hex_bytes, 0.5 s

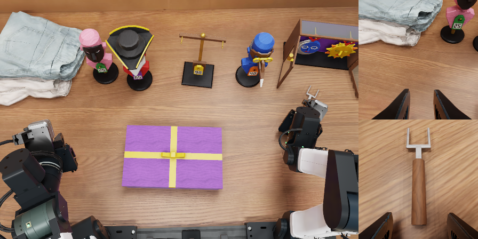R 375 873 309, 39 65 65, 86 1 -52, 47. L -293 694 193, -17 57 80, 98 -1 21, 22. Camera 899, 0 94 33, 100 0 0

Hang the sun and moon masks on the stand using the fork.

7F28078A07FC7FC7DE7A2800800800800800800C2C
